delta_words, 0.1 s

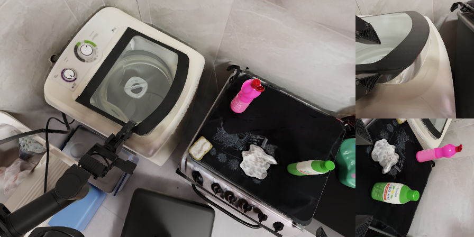R 452 653 -111, -6 57 82, 100 -1 8, 108. L -198 889 221, 39 58 72, -36 81 -46, 51. Camera 899, 0 96 28, 100 0 0

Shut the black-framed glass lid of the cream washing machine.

L left 1 up 8 near 1 tipaway 1 close 1
